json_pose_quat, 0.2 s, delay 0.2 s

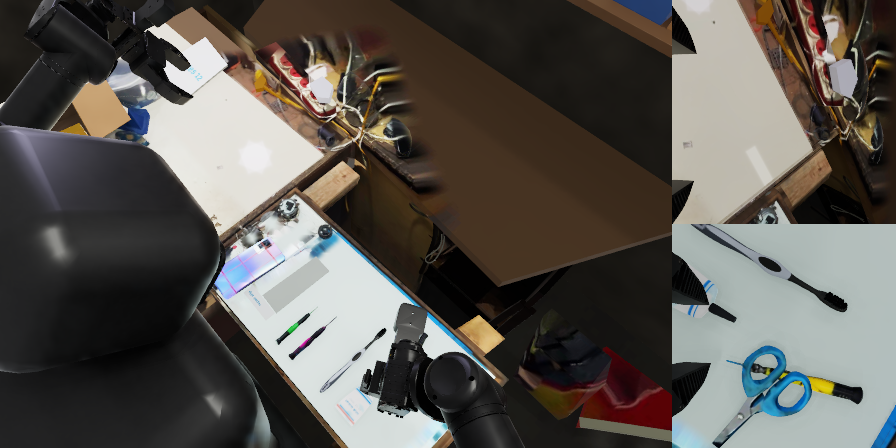R 263 -187 46, 1 6 -100, 53 -85 -5, 48. L 368 545 230, 48 -26 -84, -49 -87 0, 94. Camera 96 -232 970, 33 36 -87, 74 -67 0
{"right": {"position": [0.263, -0.187, 0.046], "rotation": [0.030, -0.961, -0.276, -0.011], "gripper": 0.048}, "left": {"position": [0.368, 0.545, 0.230], "rotation": [0.070, 0.927, -0.241, 0.277], "gripper": 0.094}}

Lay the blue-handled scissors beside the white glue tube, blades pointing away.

{"right": {"position": [0.326, -0.231, 0.048], "rotation": [0.062, -0.816, -0.574, -0.013], "gripper": 0.029}}
